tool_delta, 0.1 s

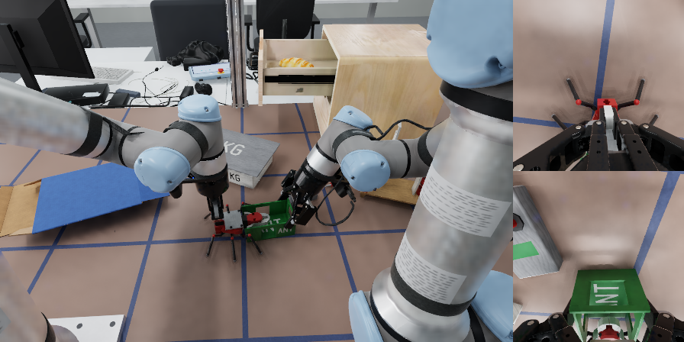R 67 605 525, -45 89 -9, 19 0 -98, 80. L -99 582 492, 2 100 0, -19 1 98, 11. Camera 644, 0 65 76, 100 1 0

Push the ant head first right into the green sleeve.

R500500500500500500460 L462501499500500500489
